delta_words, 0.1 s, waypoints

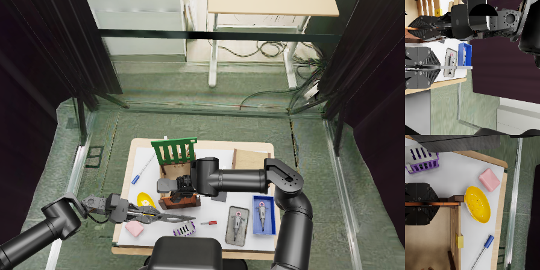R -132 1143 290, -39 92 -4, -10 0 99, 5. L -175 1016 187, 89 46 -3, -4 0 -100, 5. Camera 1292, 0 88 47, 100 0 0

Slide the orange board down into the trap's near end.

R down 14 tipright 1 close 5 L up 1 close 5
